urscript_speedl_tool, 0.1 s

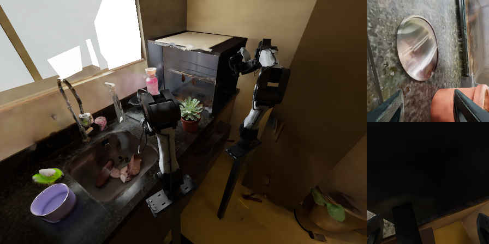R 305 348 921, -50 55 67, 80 0 60, 96. L -108 593 729, 23 53 82, 43 -81 40, 51. Camera 661, 0 62 79, 100 0 0

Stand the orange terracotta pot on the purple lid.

speedl(in_tool([-0.023, -0.092, -0.029, 0.23, 0.09, -0.11]), a=5) # right
rq_move(32) # right
speedl(in_tool([-0.012, 0.018, -0.017, -0.33, -0.10, 0.68]), a=5) # left
rq_move(120) # left
